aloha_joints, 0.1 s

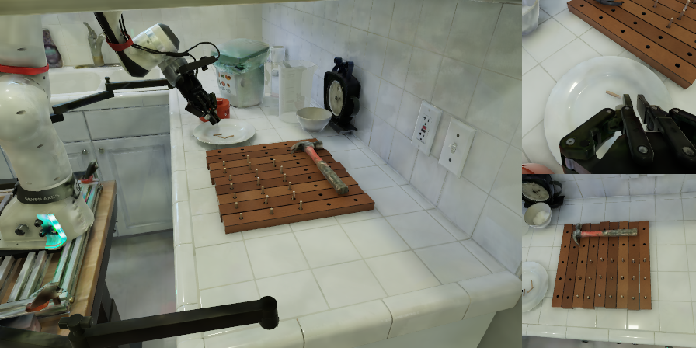R joints 11 11 39 -133 -63 117 -42, 433 264 71, 51 -50 -70, -71 -70 -2, 15. Camera 344 -796 500, 19 83 -52, 97 -23 0
[0.186, 0.194, 0.683, -2.322, -1.097, 2.040, -0.731, 0.17]

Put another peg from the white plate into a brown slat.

[0.185, 0.206, 0.682, -2.359, -1.171, 2.100, -0.742, 0.17]
